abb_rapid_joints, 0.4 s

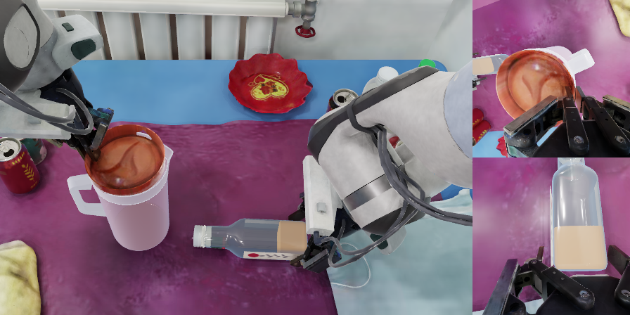R joints 6 14 6 -148 72 151 38, 402 -156 27, 3 52 -86, 100 -6 -1, 88. L joints -8 -9 -2 -136 -16 126 11, 455 180 236, -5 -21 -98, 19 96 -21, 11. Camera 4 -3 849, 58 -5 -81, -3 -100 4
T_ROB_R: MoveAbsJ [5.8,13.9,5.8,-148.0,72.2,150.5,37.6], vmax, fine, tool0;
T_ROB_R: g_MoveTo 88.0;
T_ROB_L: MoveAbsJ [-8.4,-9.1,-1.8,-136.2,-15.9,125.8,10.7], vmax, fine, tool0;
T_ROB_L: g_MoveTo 11.0;

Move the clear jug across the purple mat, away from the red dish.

T_ROB_R: MoveAbsJ [5.8,13.2,5.8,-148.5,72.2,150.4,37.8], vmax, fine, tool0;
T_ROB_L: MoveAbsJ [-8.7,-5.1,-1.2,-140.1,-17.8,132.4,21.1], vmax, fine, tool0;
T_ROB_L: g_MoveTo 0.1;
